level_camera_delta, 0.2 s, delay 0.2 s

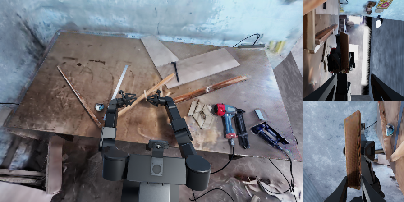R -9 1098 624, -99 -15 6, -16 98 -14, 20. L -113 1084 632, 93 -6 37, -9 -99 6, 50. Camera 1271, 2 88 48, 100 -2 0

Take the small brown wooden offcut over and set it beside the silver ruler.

R497483505503500501480 L504504496499500498501
